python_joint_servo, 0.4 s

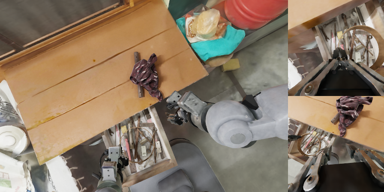R joints -128 -31 87 134 141 -30 55, 363 -131 105, 31 15 -94, 44 -90 0, 50. L joints -38 -44 115 -133 -107 -1 -47, 328 128 -29, 41 -21 -88, -47 -88 -1, 4. Camera 358 -12 751, 15 -8 -99, -49 -87 0
right.servo_j([-2.240, -0.544, 1.526, 2.335, 2.467, -0.517, 0.955])
right.gripper.move(0.050)
left.servo_j([-0.663, -0.767, 2.008, -2.320, -1.874, -0.013, -0.823])
left.gripper.move(0.004)

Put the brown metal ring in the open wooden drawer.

left.servo_j([-0.541, -0.794, 1.992, -2.238, -1.812, -0.052, -0.816])
left.gripper.move(0.000)
